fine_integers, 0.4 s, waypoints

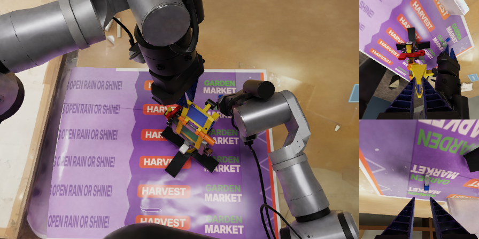R 540 -74 53, 42 17 -89, -43 90 -3, 34. L 409 34 271, -6 -18 -98, 89 -46 3, 17. Camera 153 -4 862, 34 7 -94, 21 -98 0
54046,-7377,5297,-6008,26081,1065,3361,40925,3392,27087,25721,15604,-2171,1701

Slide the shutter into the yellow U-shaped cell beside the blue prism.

54060,-6187,3706,-5867,26175,1576,3394,40934,3408,27084,25722,15607,-2167,0
